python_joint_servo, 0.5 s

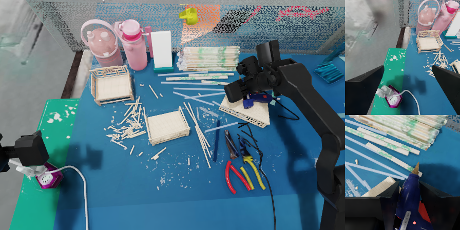R joints 9 136 121 -50 -5 -11, 554 -253 62, 40 16 -90, 37 -93 0, 29. L joints 1 71 73 -46 0 0, 350 368 258, 73 2 -69, 3 -100 0, 86. Camera 200 19 720, 37 -2 -93, -6 -100 0
right.servo_j([0.159, 2.381, 2.110, -0.866, -0.088, -0.193])
right.gripper.move(0.029)
left.servo_j([0.017, 1.235, 1.271, -0.794, -0.008, -0.003])
left.gripper.move(0.086)

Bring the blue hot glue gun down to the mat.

right.servo_j([0.156, 2.387, 2.248, -0.998, -0.098, -0.193])
right.gripper.move(0.000)
